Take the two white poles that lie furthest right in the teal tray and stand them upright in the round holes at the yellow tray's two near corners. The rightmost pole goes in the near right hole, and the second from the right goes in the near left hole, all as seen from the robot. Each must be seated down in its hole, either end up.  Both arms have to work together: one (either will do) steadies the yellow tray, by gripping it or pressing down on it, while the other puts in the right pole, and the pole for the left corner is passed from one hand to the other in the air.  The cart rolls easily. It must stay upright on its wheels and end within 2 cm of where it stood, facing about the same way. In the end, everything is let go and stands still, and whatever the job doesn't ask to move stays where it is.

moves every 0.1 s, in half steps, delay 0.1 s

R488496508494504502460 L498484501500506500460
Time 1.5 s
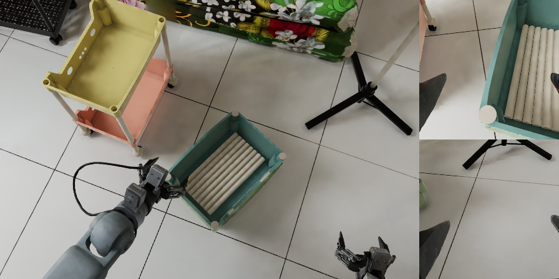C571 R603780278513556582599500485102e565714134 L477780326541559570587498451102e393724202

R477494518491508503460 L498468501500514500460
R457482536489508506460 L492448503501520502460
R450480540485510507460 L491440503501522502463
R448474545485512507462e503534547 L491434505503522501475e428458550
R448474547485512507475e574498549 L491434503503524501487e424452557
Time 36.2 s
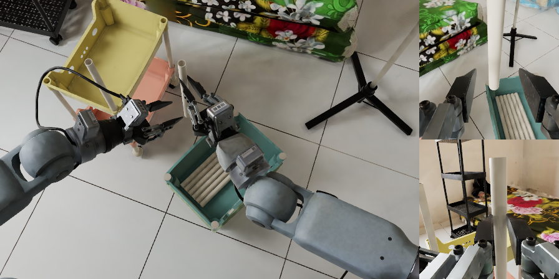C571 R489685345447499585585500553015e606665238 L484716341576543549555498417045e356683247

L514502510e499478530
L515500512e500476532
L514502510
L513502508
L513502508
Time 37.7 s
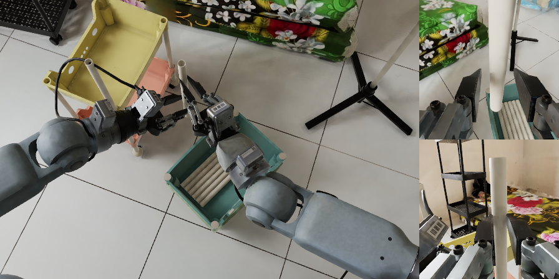C571 R489685345447499585585500553015e606665238 L490716346576543549555498416025e358681258

L500500500500500500486
L500500500500500500486
L500500500500500500486
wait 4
R500500500501500502531
R500500500501500502531
R501500502500500500526
R501500502502500499509
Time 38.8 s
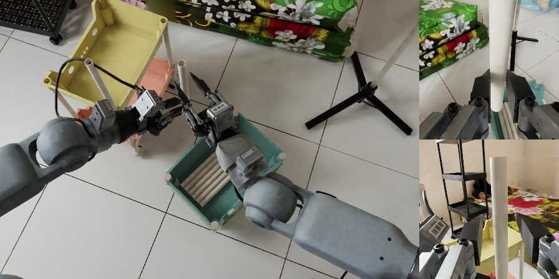C571 R488685345447498585585500553039e606666238 L490716346576543549555498416015e358681258

hold
hold
hold
hold
R514504478
R526506458
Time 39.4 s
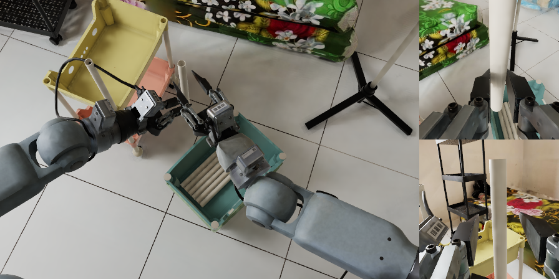C571 R489685345447497585585499553044e606665237 L490716346576543549555498416015e358680258

R533508447 L485500494501502497490
R530508444 L469498489
R530508444 L451504485500504500490
R527508442e527510436 L444502479499506498490
R530506444e526510432 L437500481499506498490
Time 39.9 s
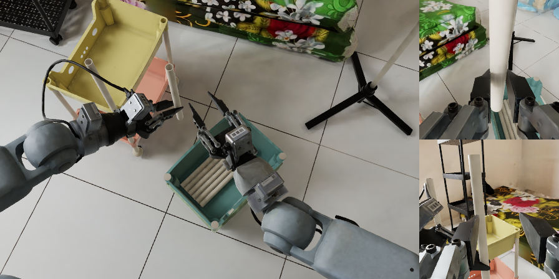C571 R497686333448498585585499552044e613665225 L484715343578541547552498415015e355675252

R530506446 L434500484499504498490
R516502467 L434496486501502497490
R502502487 L435498484501502497490
R497500497 L436498486501504497490
R497500497 L436498486501504497490
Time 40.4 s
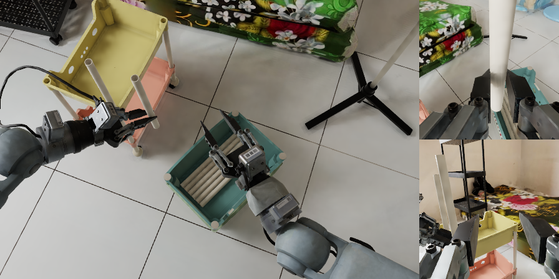C571 R502687325448498585585499552044e617666214 L469715337582539542547497412015e354682234

L435498488501502497490
L434498486501502496490
L434500491
L430502494501498497490
L432498498501496497490
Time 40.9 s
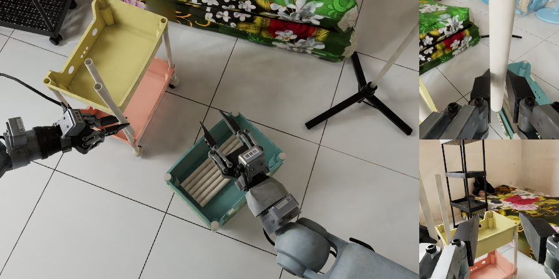C571 R502687325448498585585499552044e617666214 L454714333584536540544496410015e355684221

L432500500501494497490
L434500503503490497490
L432502506501488497490
L434502510501486497490
L433500514503482497490
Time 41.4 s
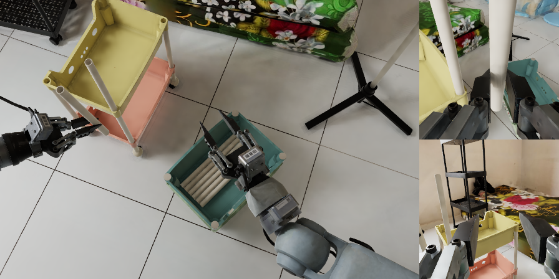C571 R502687325448498585585499552044e617666214 L438714333583533546550496413015e357686211

L434502518503478497490
L438502523503478497490
L442500528503478497490
L441502531503476495490
L444500534503476495490
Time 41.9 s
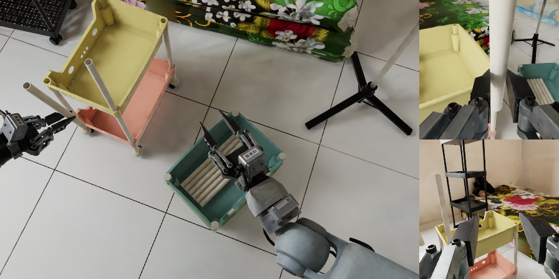C571 R502687325448498585585499552044e617666214 L423715339573529561565497424015e361689204

L445502537503478497490
L450500540503480497490
L451502544505480496490e515530506
L457506546505482496490e513530513
L459506548503484495490
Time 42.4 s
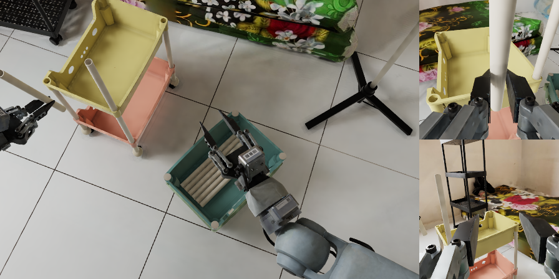C571 R502687325448498585585499552044e617666214 L410715349561525575578497437015e363694203

L462506551503486497490
L465506554505486496490
L481504532503492497490
L484504529501494497490
L482502534502494499490
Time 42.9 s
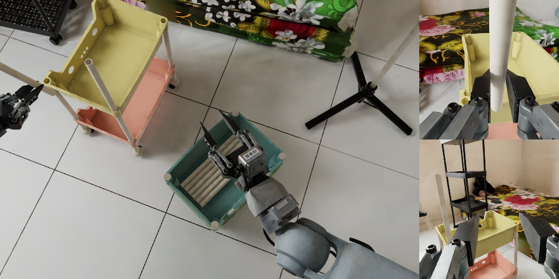C571 R502687325448498585585499552044e617666214 L402716359553521582584496446015e364699208

L482504534502494499490
L490504520
L491502516501496497490
L489502518
L491502518502496499490
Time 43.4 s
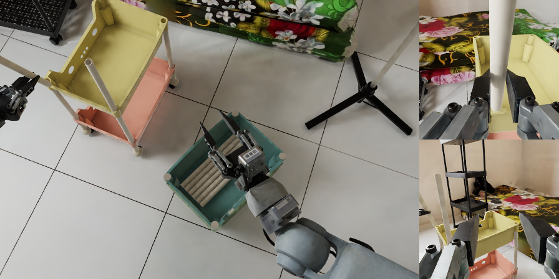C571 R502687325448498585585499552044e617666214 L398717365550519584586496449015e364700212

L492502515
L494502513502496499490
L492502513
L494502513
L493502511500498500490
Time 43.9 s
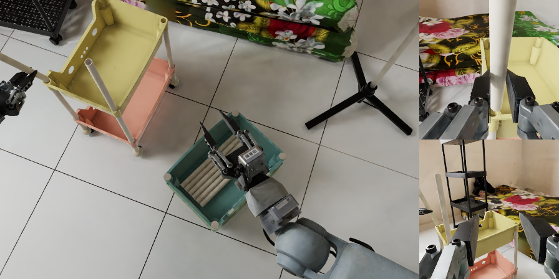C571 R502687325448498585585499552044e617666214 L396717369548518586588496452015e364701214

L497500505
hold
hold
hold
L502510499
L502520499
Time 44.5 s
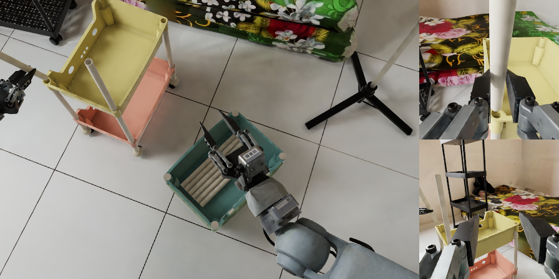C571 R502687325448498585585499552044e617666214 L395717370547518586588496453015e364701215

L499520498
L497516499
L497508499
L496506495
L499506498492500503490
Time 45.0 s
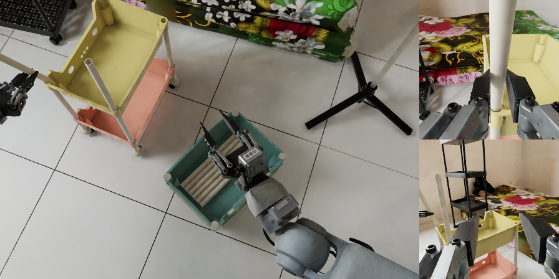C571 R502687325448498585585499552044e617666214 L395720370547518586588496453015e364701215

L501506504485500507490
L506502511482500510490
L508504512481500513490
L508504512482502510490
L508504510484502510490
